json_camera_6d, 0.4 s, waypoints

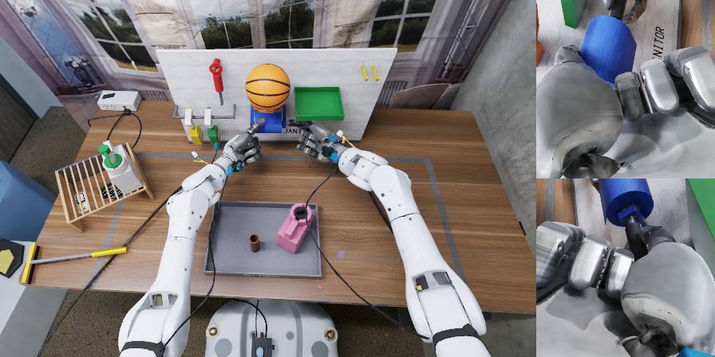R 84 -173 894, -87 -48 10, -1 -20 -98, 12, tips -51 -150 231, -54 -176 236, -27 -138 139, -6 -140 136, 14 -147 129. L -13 -162 896, 86 -50 -1, 2 2 100, 60, tips -67 121 239, -69 198 239, -27 136 142, -7 138 139, 12 145 130. Camera 853, -1 -52 -85
{"right": {"position": [0.084, -0.173, 0.894], "rotation": [-0.490, 0.855, -0.168, -0.007, -0.196, -0.981], "gripper": 0.012, "thumb": [-0.051, -0.150, 0.231], "index": [-0.054, -0.176, 0.236], "middle": [-0.027, -0.138, 0.139], "ring": [-0.006, -0.140, 0.136], "little": [0.014, -0.147, 0.129]}, "left": {"position": [-0.013, -0.162, 0.896], "rotation": [0.502, 0.865, -0.022, 0.017, 0.016, 1.000], "gripper": 0.060, "thumb": [-0.067, 0.121, 0.239], "index": [-0.069, 0.198, 0.239], "middle": [-0.027, 0.136, 0.142], "ring": [-0.007, 0.138, 0.139], "little": [0.012, 0.145, 0.130]}}

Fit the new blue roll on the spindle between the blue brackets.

{"right": {"position": [0.071, -0.173, 0.894], "rotation": [-0.489, 0.856, -0.169, -0.006, -0.197, -0.980], "gripper": 0.000, "thumb": [-0.051, -0.149, 0.231], "index": [-0.054, -0.176, 0.236], "middle": [-0.027, -0.138, 0.139], "ring": [-0.006, -0.140, 0.136], "little": [0.014, -0.147, 0.129]}, "left": {"position": [-0.013, -0.161, 0.896], "rotation": [0.503, 0.864, -0.023, 0.017, 0.017, 1.000], "gripper": 0.017, "thumb": [-0.067, 0.121, 0.239], "index": [-0.069, 0.198, 0.239], "middle": [-0.027, 0.136, 0.142], "ring": [-0.007, 0.138, 0.139], "little": [0.012, 0.145, 0.130]}}
